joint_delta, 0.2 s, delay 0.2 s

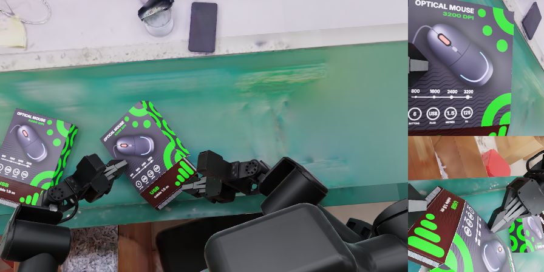R joints 16 -12 39 -139 23 67 49, 213 76 103, 13 76 -63, 89 -37 -27, 0. L joints 25 52 2 -121 12 24 -49, 320 230 73, 27 -66 -70, -92 -38 -1, 0. Camera 158 56 1080, 17 -5 -98, -29 -96 0

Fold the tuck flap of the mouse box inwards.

R495475463564426431467500 L504500497503496507505500
